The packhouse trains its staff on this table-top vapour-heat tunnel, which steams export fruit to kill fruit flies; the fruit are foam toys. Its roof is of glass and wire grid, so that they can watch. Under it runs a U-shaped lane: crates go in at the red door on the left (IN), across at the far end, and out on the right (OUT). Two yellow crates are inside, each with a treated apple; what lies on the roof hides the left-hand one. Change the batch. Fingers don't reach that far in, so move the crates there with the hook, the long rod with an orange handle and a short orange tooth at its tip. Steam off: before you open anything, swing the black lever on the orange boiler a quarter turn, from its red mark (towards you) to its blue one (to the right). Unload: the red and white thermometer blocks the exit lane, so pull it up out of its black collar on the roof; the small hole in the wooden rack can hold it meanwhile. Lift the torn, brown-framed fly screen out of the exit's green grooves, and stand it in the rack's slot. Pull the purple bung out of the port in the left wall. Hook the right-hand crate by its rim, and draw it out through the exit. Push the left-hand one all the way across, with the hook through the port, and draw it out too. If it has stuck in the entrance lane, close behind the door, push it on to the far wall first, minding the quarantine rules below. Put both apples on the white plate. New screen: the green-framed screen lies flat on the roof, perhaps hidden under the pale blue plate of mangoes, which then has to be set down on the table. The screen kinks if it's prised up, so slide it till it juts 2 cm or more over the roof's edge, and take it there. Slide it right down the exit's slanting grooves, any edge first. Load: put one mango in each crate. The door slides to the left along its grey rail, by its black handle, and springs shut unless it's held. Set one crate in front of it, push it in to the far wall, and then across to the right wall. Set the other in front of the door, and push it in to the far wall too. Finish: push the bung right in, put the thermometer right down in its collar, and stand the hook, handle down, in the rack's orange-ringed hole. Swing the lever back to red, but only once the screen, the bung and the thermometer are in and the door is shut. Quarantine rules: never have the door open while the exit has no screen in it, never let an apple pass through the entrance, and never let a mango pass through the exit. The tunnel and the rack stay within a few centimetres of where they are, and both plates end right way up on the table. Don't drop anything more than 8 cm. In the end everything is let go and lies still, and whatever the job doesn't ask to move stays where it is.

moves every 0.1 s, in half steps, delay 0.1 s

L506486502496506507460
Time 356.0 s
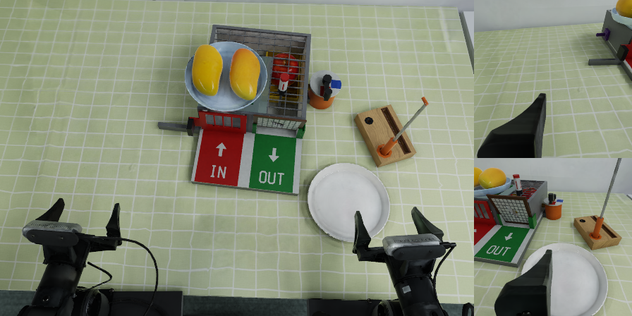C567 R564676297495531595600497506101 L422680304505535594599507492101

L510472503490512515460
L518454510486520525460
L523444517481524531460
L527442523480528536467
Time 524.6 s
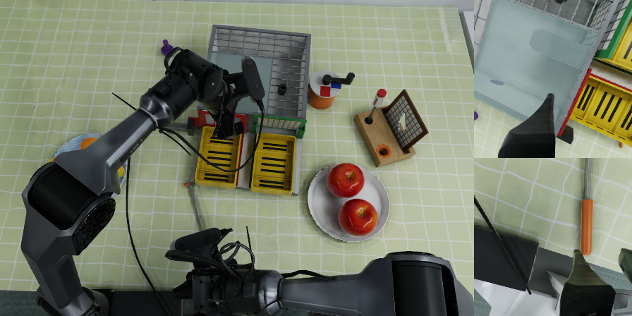C567 R483694270495598518595499531043 L488679354522594525532517407084

L431492510498450496500
L433492511500450494500
L433492508500448494500
L432492505502448494500
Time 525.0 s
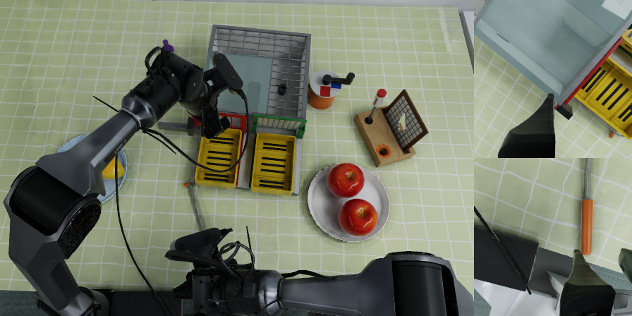C567 R483694270495598518595499531043 L476681354516595526557513419084

L432492505502450494500
L434494504502450494500
L432494502502450494500
L433494498502450494500
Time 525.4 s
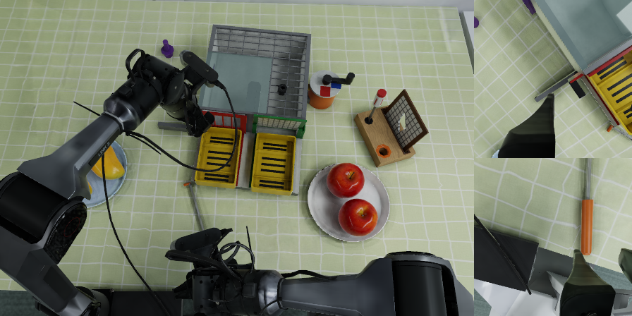C567 R483694270495598518595499531043 L465682353509596527578510438084

L434494497504450495500
L433494495504450495500
L434496494504450495500
L434496491505450494500
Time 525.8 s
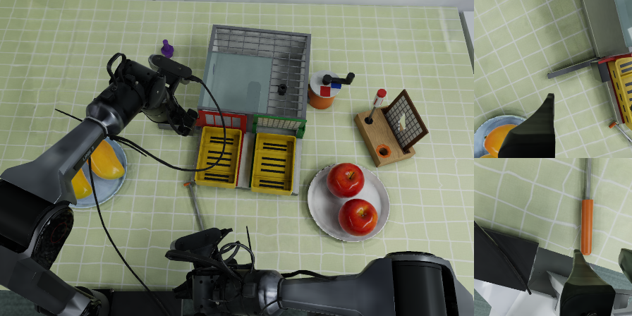C567 R483694270495598518595499531043 L454684351503596527592508462084

L435496489507450495500
L437496488507450495500
L437496488507450495500
L436496485508450497500
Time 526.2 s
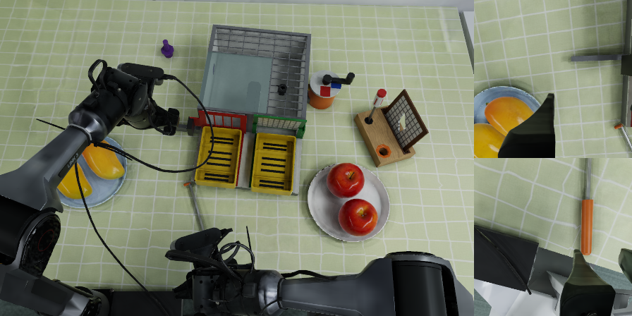C567 R483694270495598518595499531043 L445685348498596527599506486084

L438498484508450497500
L439498482508450497500
L440498480508450497500
L440498478508450497500
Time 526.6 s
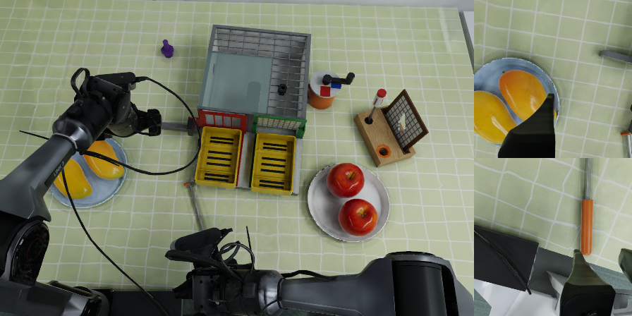C567 R483694270495598518595499531043 L434687343491596525598505519084

L441500476510452498500
L446500474510452498500
L450500475510458498500
L462496483510466498500
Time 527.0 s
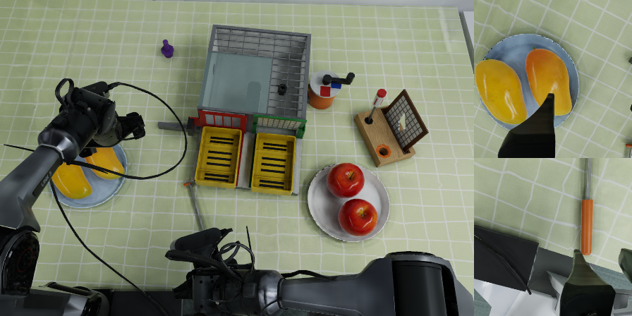C567 R483694270495598518595499531043 L426689338485596523589503545084

L466496487508472499500
L472494489508478499500
L477494490508480499500
L478494492507484501500
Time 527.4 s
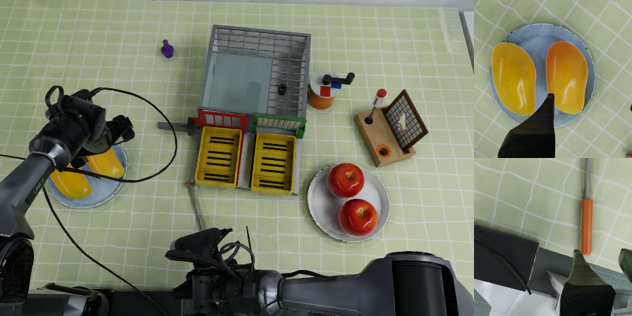C567 R483694270495598518595499531043 L422689335482596522582502557084

L481494494507486501500
L481494494509488502500
L482494493509486502500
L484492494507486501500
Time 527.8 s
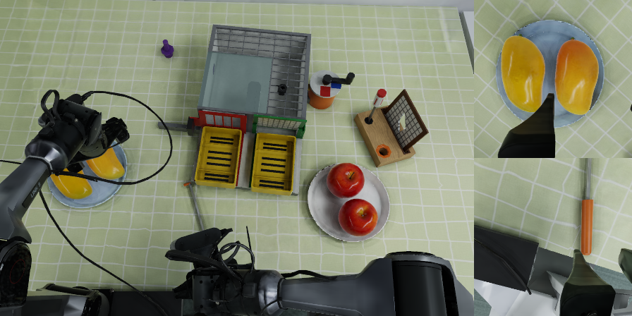C567 R483694270495598518595499531043 L419690334480596522577501564084

L489492498507492501500
L492490501507496501500
L493492502
L495490503
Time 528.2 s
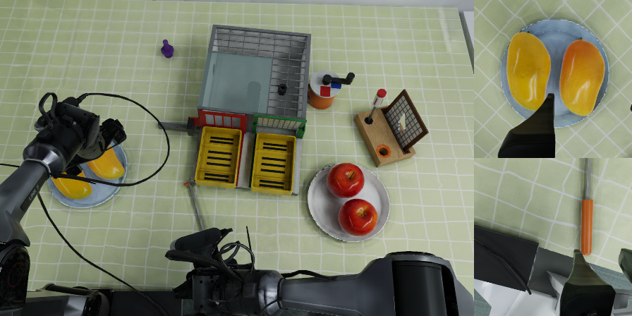C567 R483694270495598518595499531043 L418690333480596521574501567084

L495490503
L495490503
L496494502
L499496502
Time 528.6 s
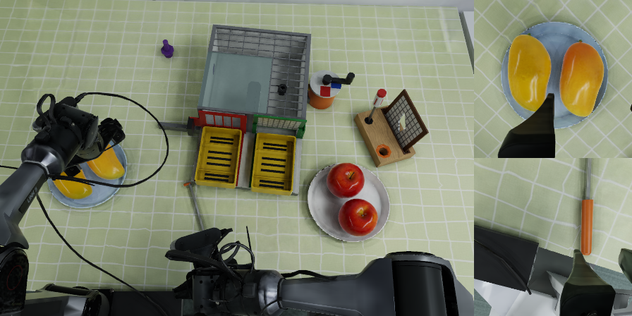C567 R483694270495598518595499531043 L418689333479595523574500567084

hold
hold
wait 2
L498524506500506500494
L495546509499510502494
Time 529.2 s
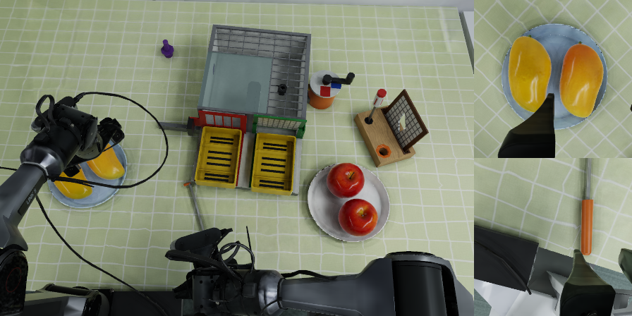C567 R483694270495598518595499531043 L418689333479595525574499567082

L495544509497510500500
L492548509496508502500
L492546509497506500500
L492546509
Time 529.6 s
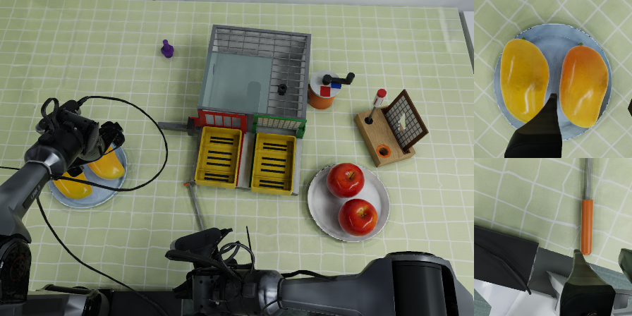C567 R483694270495598518595499531043 L416696335480595526577498564078

L493542508
L495536506
L495530503
L496528502
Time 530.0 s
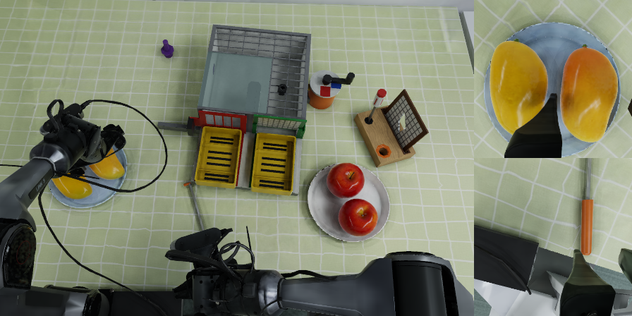C567 R483694270495598518595499531043 L416701337481595526578498563078

L496526502
L496528502
L496526502
L496520499
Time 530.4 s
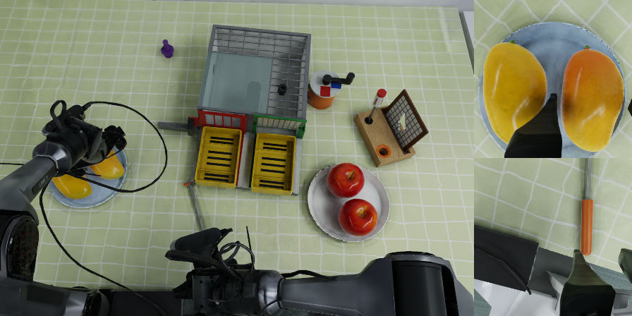C567 R483694270495598518595499531043 L415703337481594526578498563078

L497516497
L497512497
L498512496
L498512496496500502474
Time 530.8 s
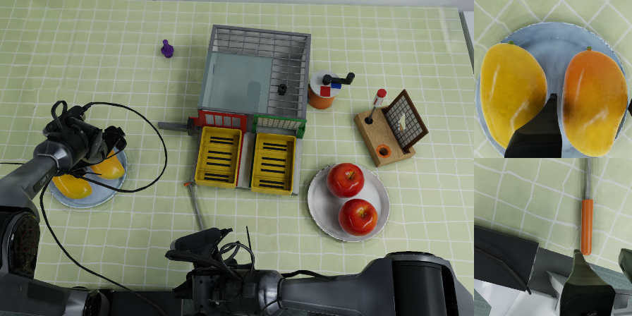C567 R483694270495598518595499531043 L415704337481594527578498563078

L500510497496500502474
L500508497497500500487
L500508497497500500492
L501506498497500500492
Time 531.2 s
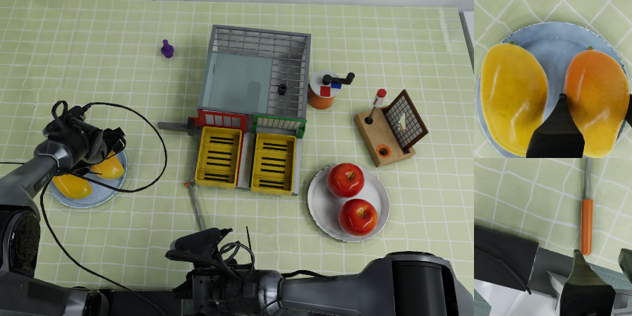C567 R483694270495598518595499531043 L415704338480594526578499563060

L501506498497500500492
L500506497
L500506497
L501506498
L501506498
L501506498
L500506497
L500506497
L500506497
L501506498
L501506498
L501476498
L501446498
L531420510500510500490
L563402522504520498490
L578414538511528499490
L580432545516530500490
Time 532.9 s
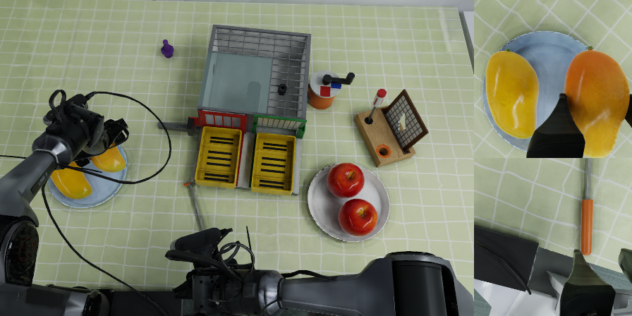C567 R483694270495598518595499531043 L421694341482595527582500557060

L575446548517528502490
L554460536513520500490
L551460536514520502490
L557458538517524502490
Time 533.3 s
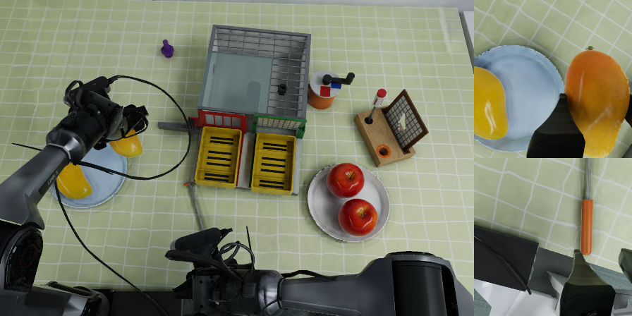C567 R483694270495598518595499531043 L431688347486592536589496546060

L569450546520528501490
L554458538517522502490
L561464524511520499490
L574470508508522499490
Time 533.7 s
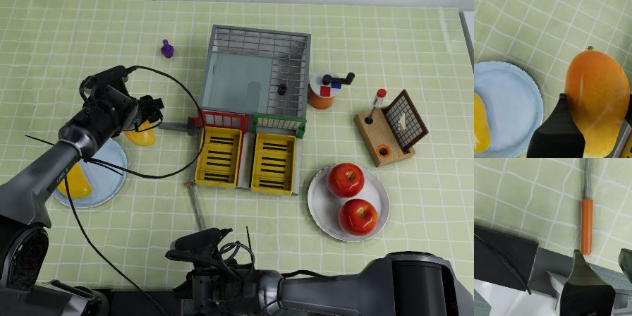C567 R483694270495598518595499531043 L440684352490590543593494535060

L590470503506526500490
L565474501503518500490
L557486483496516502490
L558498463490514502490
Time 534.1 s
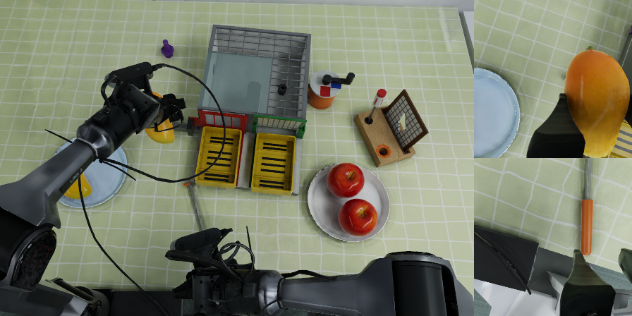C567 R483694270495598518595499531043 L451682352495589545597494524060

L568504448485516503490
L556502459487512500490
L556504459487514500490
L560506454486518501490
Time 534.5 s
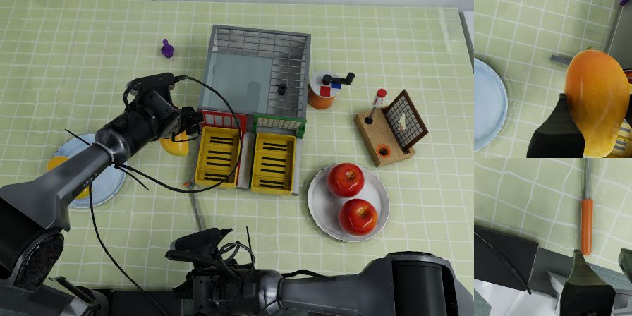C567 R483694270495598518595499531043 L460685345496592538599497517060

L568510448485522503490
L555506457487516502490
L554502470494518500490
L553498482498518499490
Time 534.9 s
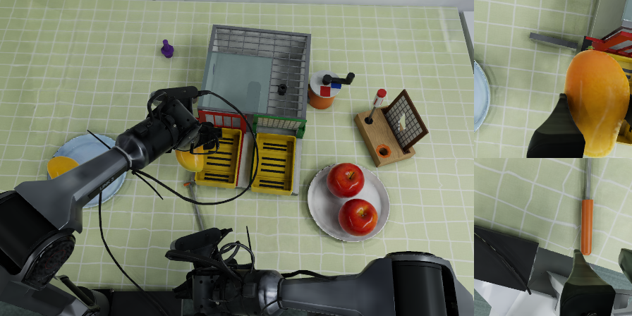C567 R483694270495598518595499531043 L469688339498595531600500507060

L553496487500520500490
L549496489501518498490
L543494492500516497490
L532490496501510496490
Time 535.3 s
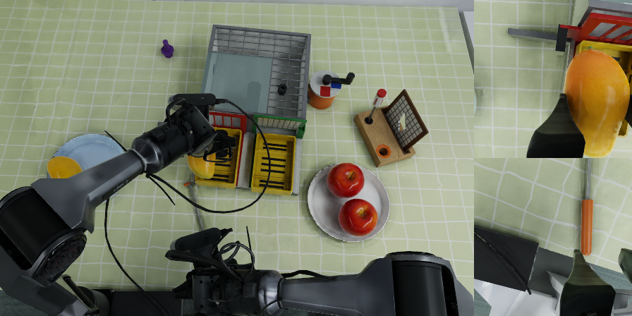C567 R483694270495598518595499531043 L476690337499595530600502497060

L530488499504510495490
L528488498504508495490
L531488500504510495490
L533486502504510495490
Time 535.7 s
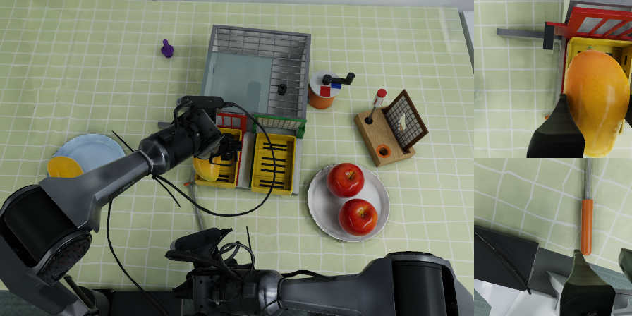C567 R483694270495598518595499531043 L479691336500595530600502494060

L531486503505510494490
L527486502505510494490
L521486503504506495490
L517484502504504495490
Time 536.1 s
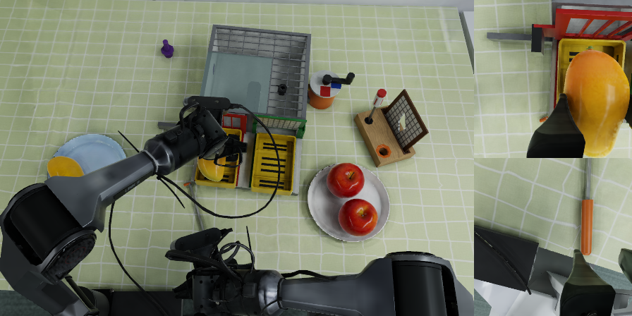C567 R483694270495598518595499531043 L481691336502595531600501491060

L514484502504504495490
L513484500504504495490
L513484500504504495490
L511484502
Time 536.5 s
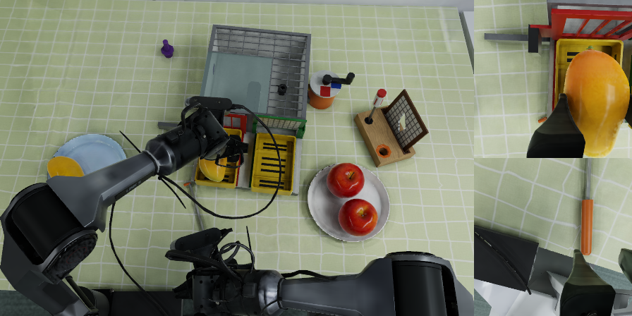C567 R483694270495598518595499531043 L482691336502595531599501489060

L509486502
L504488501
L503492500
L500494500
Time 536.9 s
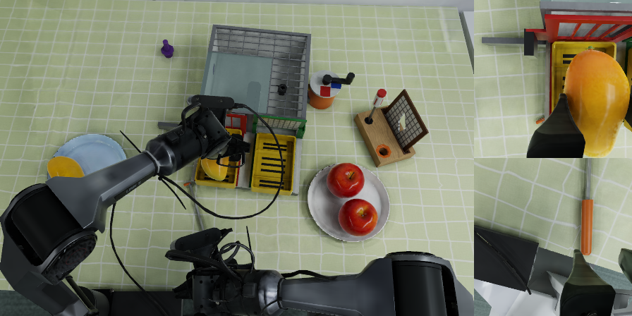C567 R483694270495598518595499531043 L483690337504595532599500488060

hold
hold
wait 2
L500518503
L499532507
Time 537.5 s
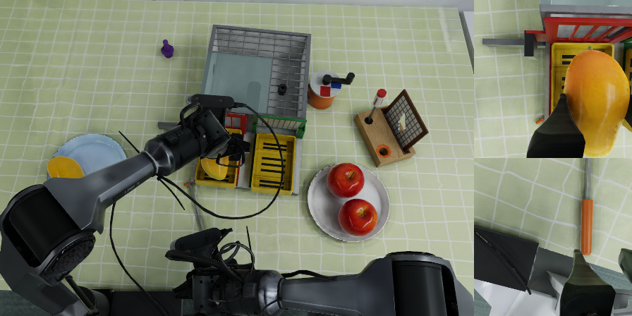C567 R483694270495598518595499531043 L483689337504594533599500488060

L498540509
L493542505497496503490
L490542502496496505490
L489538504496496505490
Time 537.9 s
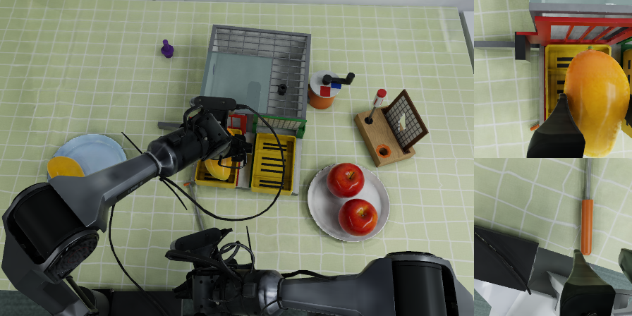C567 R483694270495598518595499531043 L485693337507594533599497487060

L489538504
L488536505
L488536505
L488536505
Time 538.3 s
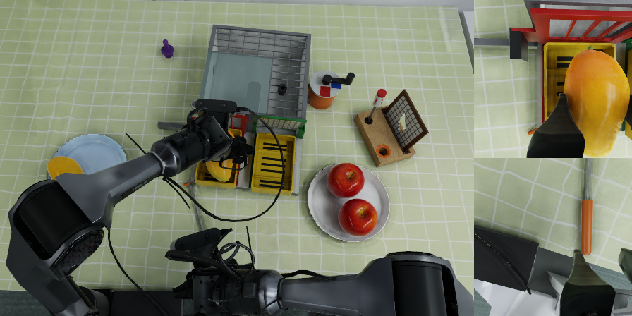C567 R483694270495598518595499531043 L485696338507594533599497487060

L486532504
L485526503
L486522501
L486520501
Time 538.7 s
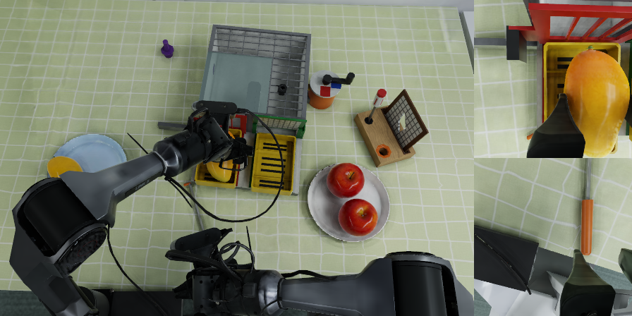C567 R483694270495598518595499531043 L485697338507594533599497488060

L486520501
L486520501
L489516501
L493510499
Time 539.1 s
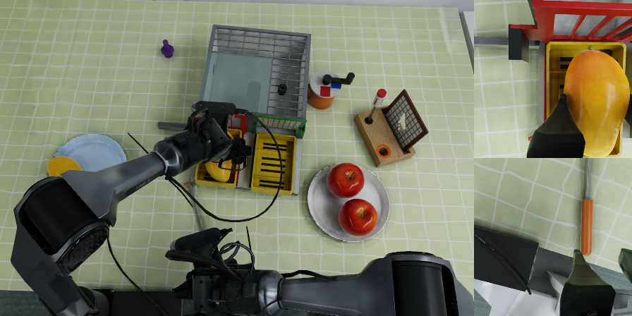C567 R483694270495598518595499531043 L484698339506594533599498488060

L493510499
L494510498
L494508498
L494508498
L494508498
L495508496
L495506496
L497506497499500502514
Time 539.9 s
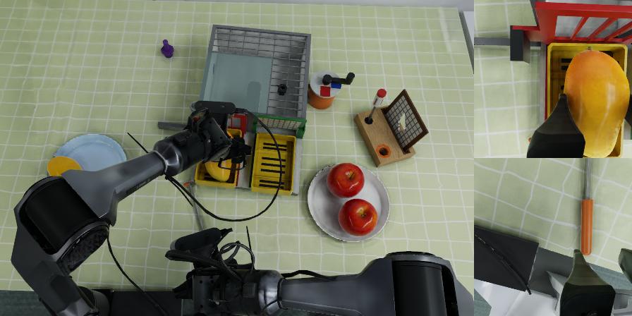C567 R483694270495598518595499531043 L484698339506594533599498489060

L495506496499500502509
L497502497
L506488502
L510480506504500495500
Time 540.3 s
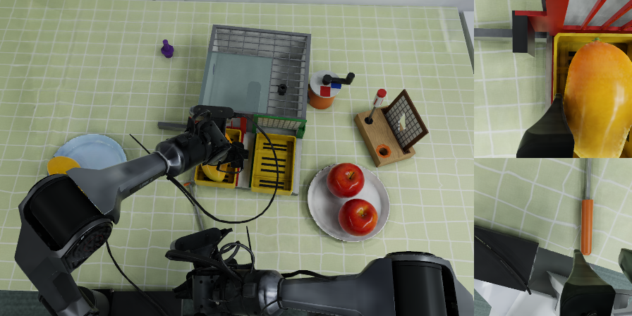C567 R483694270495598518595499531043 L482702338503595531599501489069

L509482505
L509482505
L507464495
L505446485
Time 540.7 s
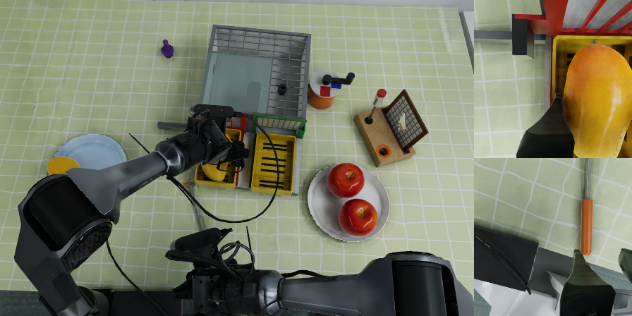C567 R483694270495598518595499531043 L483701338503595532599500489069

L498422477
L495408469501502498500
L477426496508502497500
L459452523515502495500
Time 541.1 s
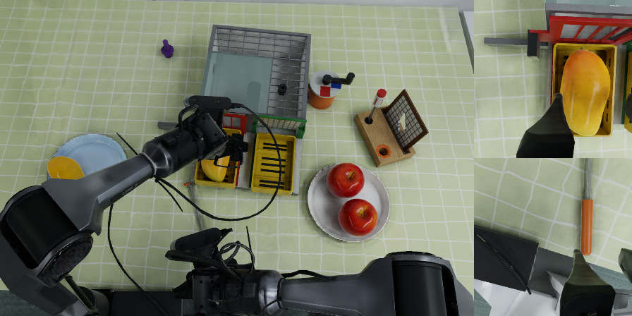C567 R483694270495598518595499531043 L481686336505594535599499490069

L452474541518502494500
L448498545515502497461
L458510540513504500461
L467514532510506501477
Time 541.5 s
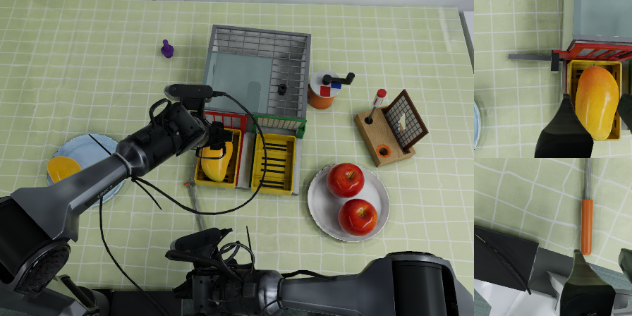C567 R483694270495598518595499531043 L473684343507590542599497490035

L474514528510506501495
L479510521508504499500
L488506514506504500500
L491506511
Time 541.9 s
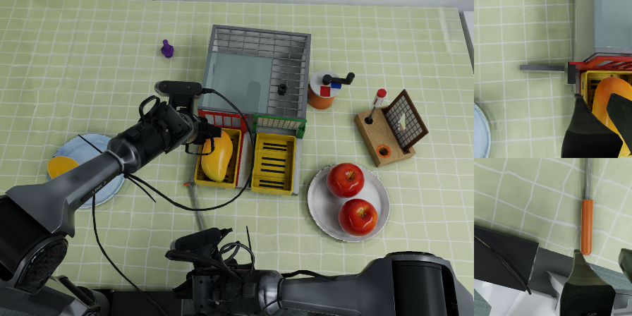C567 R483694270495598518595499531043 L469686346507589545599498489030

L492508509504504501500
L489510509
L489512509
L489512509
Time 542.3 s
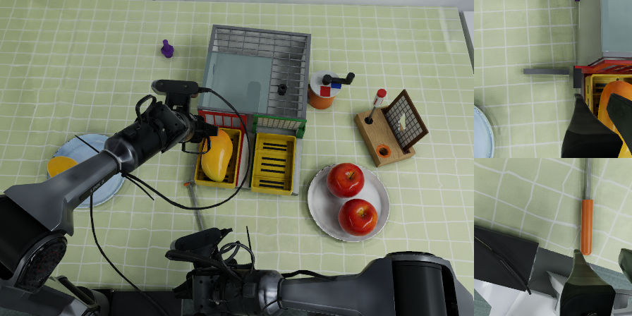C567 R483694270495598518595499531043 L467687348507588546599499488030

L491512508
L495512503
L499510502
L501510498
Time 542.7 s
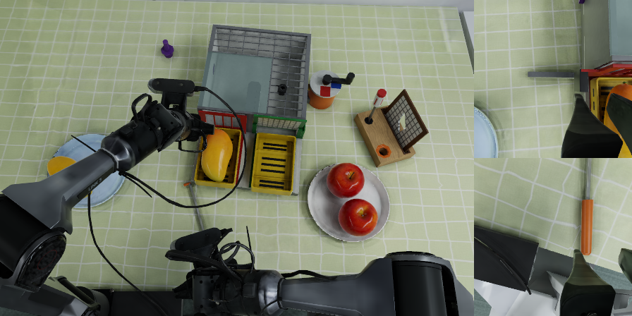C567 R483694270495598518595499531043 L466687349507588547599499488030

L501508498
L503508500
L503508500
L501508498
L501506498
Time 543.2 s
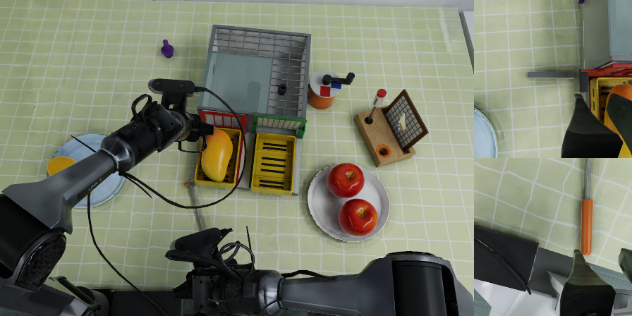C567 R483694270495598518595499531043 L466688349507588547599499488030

L500506500
hold
hold
hold
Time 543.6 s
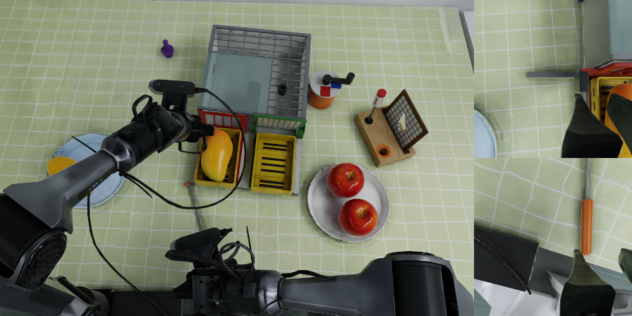C567 R483694270495598518595499531043 L466688349507588547599499487030

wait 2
R502524504 L501514508
R506544508 L503528515502500501500
R503542508 L502526513
R501546508 L503526515
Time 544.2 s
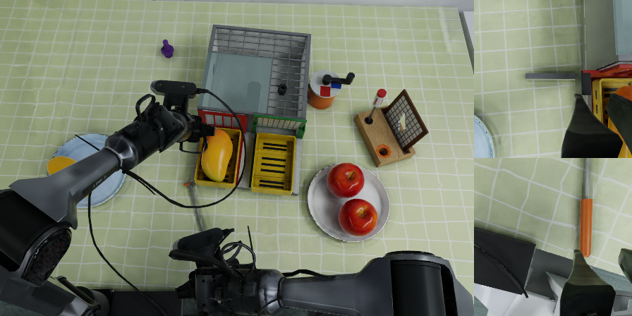C567 R484698271495598518595499532043 L466692350507588547599499486030

R498544509 L501524517
R498546509 L501522517
R499540507 L501518514
R499528504 L501508508
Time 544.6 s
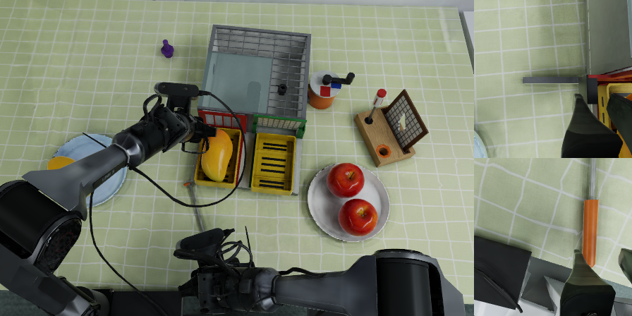C567 R484704272495598518595499532043 L466696352507588547599500486030

R499524504 L501506508
R499524504 L501506508
R500526506 L501510508
R502526504 L499510510
